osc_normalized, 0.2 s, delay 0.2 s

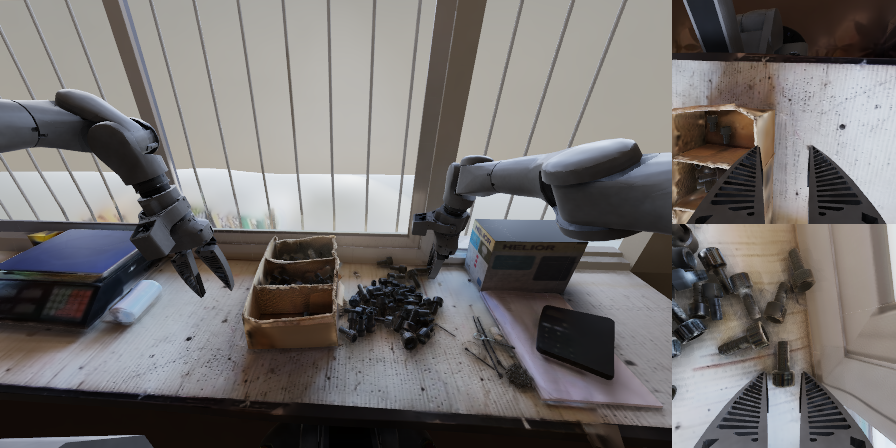R 456 -289 24, 21 2 -98, 95 -24 20, 44. L 245 296 154, 0 -24 -97, 0 97 -24, 62. Base. Camera -238 26 565, 88 -1 -47, -2 -100 -2

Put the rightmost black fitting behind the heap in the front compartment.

[0.000, 0.005, 0.000, 0.000, 0.000, 0.000, 1.00, 0.000, 0.000, 0.000, 0.000, 0.000, 0.000, -0.05, 0.000, 0.000, 0.000]
